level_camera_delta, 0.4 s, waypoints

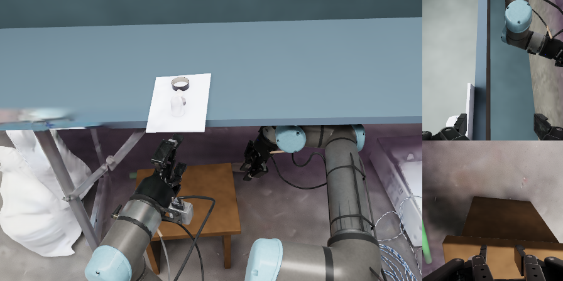R 84 888 752, -45 89 -9, 18 0 -98, 40. L -87 561 547, 35 0 94, -1 100 0, 87. Camera 1233, -2 70 72, 100 3 0

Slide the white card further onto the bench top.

R500500500500500500499 L499498523500500500501
